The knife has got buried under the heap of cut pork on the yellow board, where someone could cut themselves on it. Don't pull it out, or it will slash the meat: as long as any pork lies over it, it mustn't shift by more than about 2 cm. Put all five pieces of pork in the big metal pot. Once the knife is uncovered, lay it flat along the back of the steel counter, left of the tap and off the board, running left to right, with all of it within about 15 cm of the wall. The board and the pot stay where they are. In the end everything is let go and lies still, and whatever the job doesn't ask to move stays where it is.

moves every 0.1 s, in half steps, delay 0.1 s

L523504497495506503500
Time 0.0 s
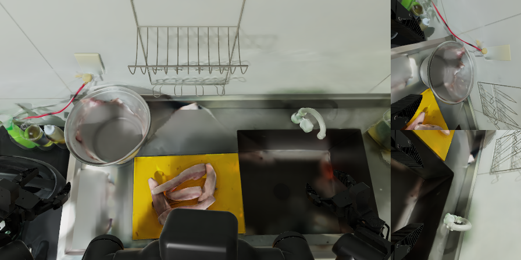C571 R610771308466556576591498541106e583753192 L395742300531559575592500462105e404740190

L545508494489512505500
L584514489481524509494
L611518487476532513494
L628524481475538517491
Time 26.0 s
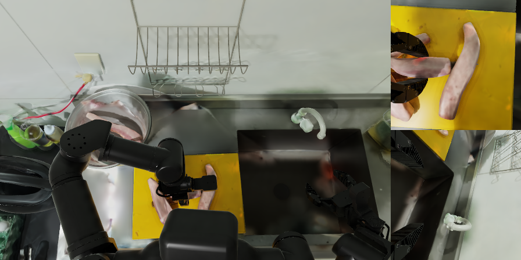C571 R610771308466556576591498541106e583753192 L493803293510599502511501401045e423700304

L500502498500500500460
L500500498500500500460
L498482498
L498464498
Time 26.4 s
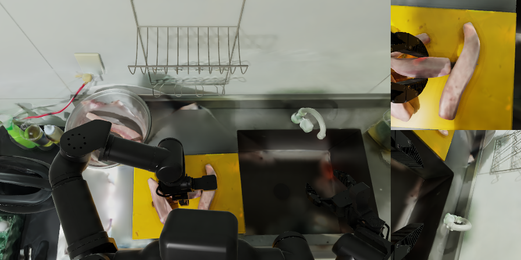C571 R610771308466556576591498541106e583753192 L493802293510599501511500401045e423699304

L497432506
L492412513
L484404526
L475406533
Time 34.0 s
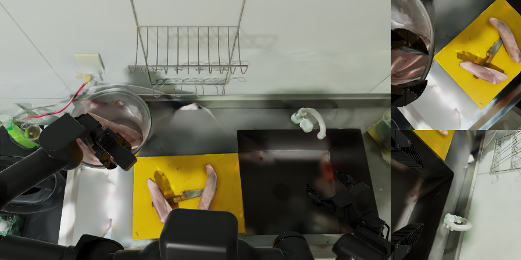C571 R610771308466556576591498541106e583753192 L440762315509599493434500425053e377685258

L586538407500524502508
L586544407500524502513
L581548408501524504509
L577548410501524504511
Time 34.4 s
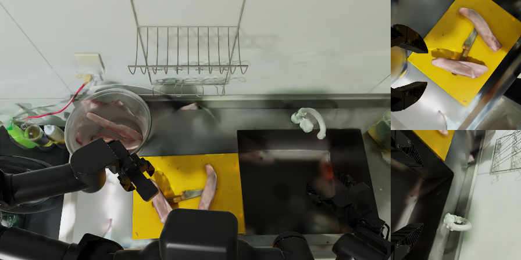C571 R610771308466556576591498541106e583753192 L458770297507599493423501436064e380684265

L573548413501522504508
L555534437502516502508
L539524451500514502505
L519512476500508500500
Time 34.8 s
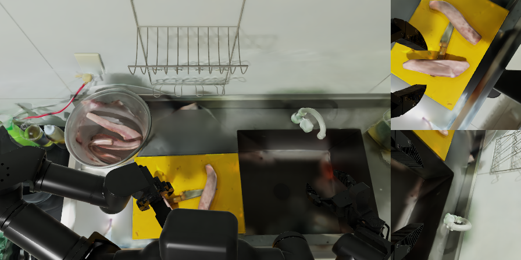C571 R610771308466556576591498541106e583753192 L471779283504600494416500446074e391682281

L506502489
hold
hold
hold
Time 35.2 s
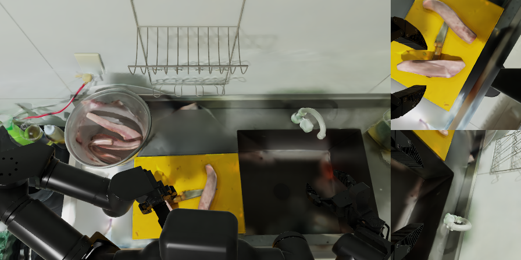C571 R610771308466556576591498541106e583753192 L473780281504600494415500448076e394683285

hold
L503520496
L503542492500502500500
L502574486500504502495
L502596486500504502495
L498592484495504503495
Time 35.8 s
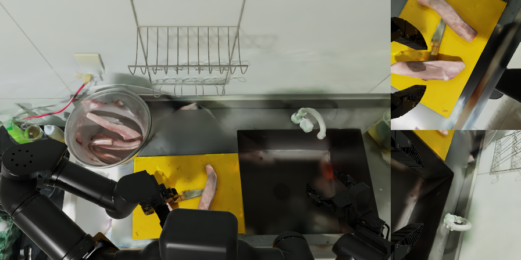C571 R610771308466556576591498541106e583753192 L474790281505600496413502450074e398687289

L498576486
L501558492
L499546494
L498526498500500500460
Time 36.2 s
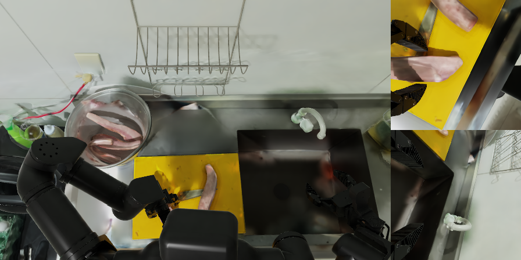C571 R610771308466556576591498541106e583753192 L474804279504600494413500451070e404695294

L498510500500500500460
L500502500500500500460
L500502502500500500460
L500502502500500500460
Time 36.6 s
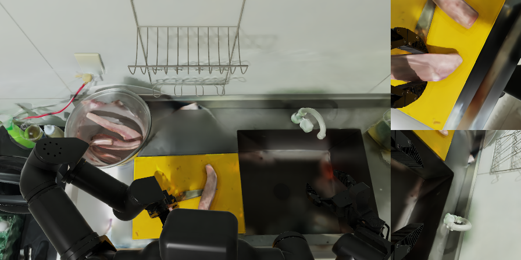C571 R610771308466556576591498541106e583753192 L474806278504600494413500451055e404696295

L500500502500498500460
L500480502
L500460502
L504428503
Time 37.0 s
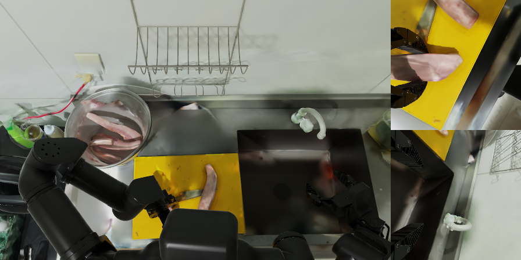C571 R610771308466556576591498541106e583753192 L473804278503600493413499451055e403695294

L506406503
L507394505
L507392505
L507416507
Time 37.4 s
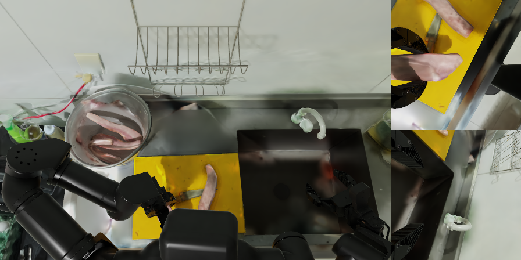C571 R610771308466556576591498541106e583753192 L473786278502600492413498450055e398687289

L507440509505502497490
L503470505
L502488502
L500496498
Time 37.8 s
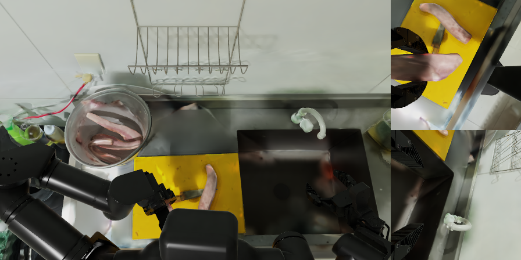C571 R610771308466556576591498541106e583753192 L474776279504600494413500450055e394682285

hold
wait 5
L500478502
L497458504500498500490
L496422516502494498490
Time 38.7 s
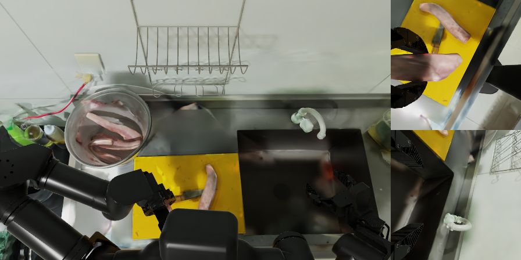C571 R610771308466556576591498541106e583753192 L474774278503600493413499451055e394681284

L491396523502492498490
L473408561505484497490
L455430591504474499490
L439466607502466498490
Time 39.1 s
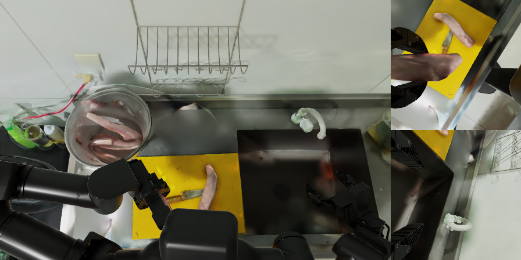C571 R610771308466556576591498541106e583753192 L469756285504600493418499443055e385678272

L434492610502466498490
L429504607498464498490
L427504605498466498490
L425504607498466498490
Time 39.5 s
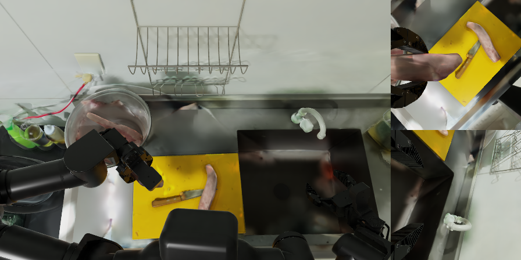C571 R610771308466556576591498541106e583753192 L455753307506600495433501426055e380681264

L427504607498466500490
L427504607498466500490
L427504607498466500490
L429504601498468498490
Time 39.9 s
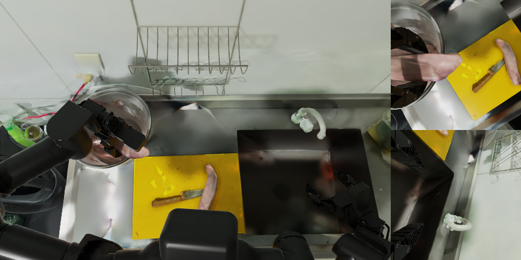C571 R610771308466556576591498541106e583753192 L440753329508600496452500412055e380682266

L434506596500470498490
L449506574500478500490
L465504550498484500490
L483502524498492500490
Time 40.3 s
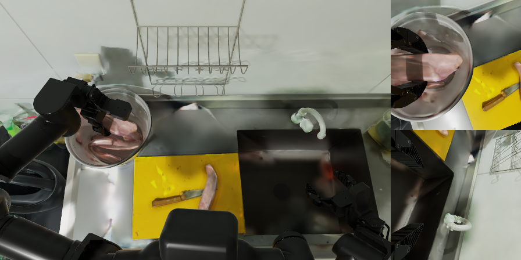C571 R610771308466556576591498541106e583753192 L429753345510599497469500405055e383682271

L493502507
hold
hold
L500522500500498498490
L500544500499496494490
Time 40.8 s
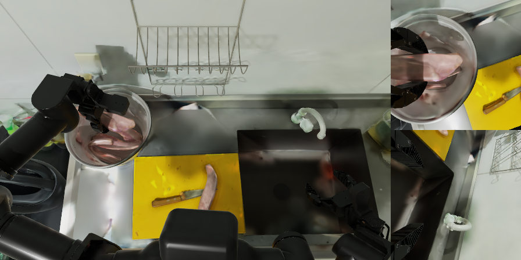C571 R610771308466556576591498541106e583753192 L427754348510599497472500404055e384682272

L499580496495492489490
L497604495496490487490
L493610491495492489490
L493602491495494493490
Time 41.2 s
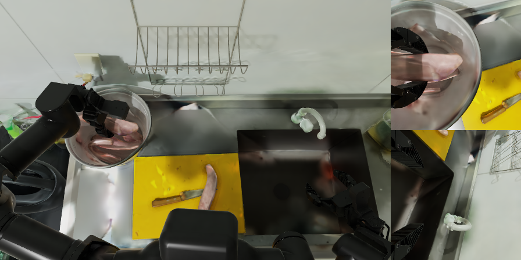C571 R610771308466556576591498541106e583753192 L428770348518598497476502403055e384687273

L495588493496496497490
L499576496
L500562498
L498554498
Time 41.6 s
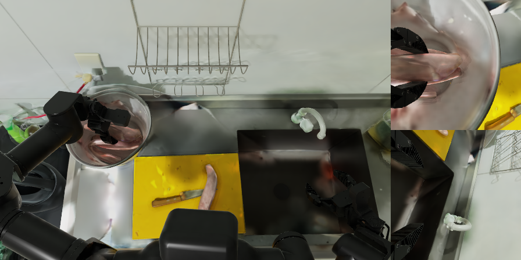C571 R610771308466556576591498541106e583753192 L428786348521598497478501402055e385693275

L495540489
L492524485
L492514487
L493512489
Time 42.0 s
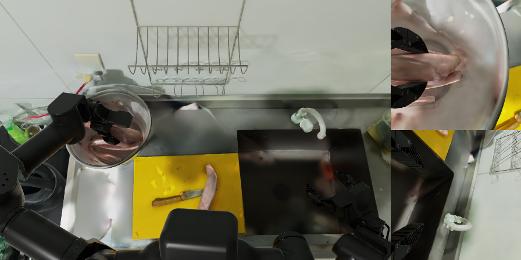C571 R610771308466556576591498541106e583753192 L428790348521598497478502402055e386694276

L493512489
L493512489
L493512489
L493512489
L493512489
L493512489
L493512489
L493510489
L493510489
L493512489
L493512489
L493510489
L493510489496500501514
L493512489496500501511
L493510491498500502509
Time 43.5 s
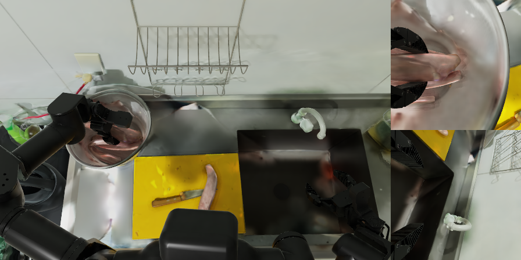C571 R610771308466556576591498541106e583753192 L428790348521598497478501403059e386694276

L493508495
L496504499
hold
hold
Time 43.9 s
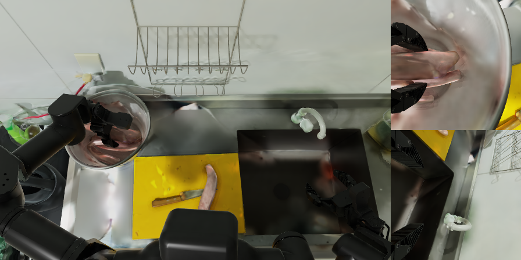C571 R610771308466556576591498541106e583753192 L428791347520598496478500403065e385694276

L496476501
L492452501499502504500
L491406507503506506500
L496374514505508507500
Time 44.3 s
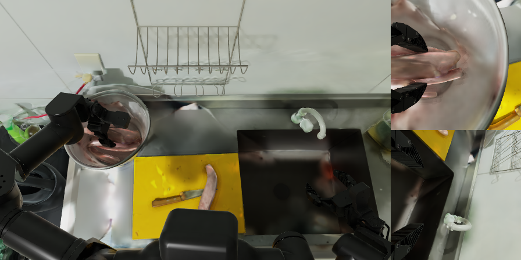C571 R610771308466556576591498541106e583753192 L425786346517598494477498403065e385692275

L526364504507522505500
L550370489509536505500
L590418462507552505500
L616460448508560503500
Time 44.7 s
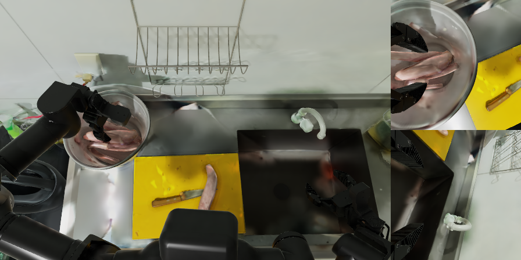C571 R610771308466556576591498541106e583753192 L430763343511599494460499408065e384685273

L628490433504564503500
L626496435504564501500
L626504435504564501500
L626510433506562501500
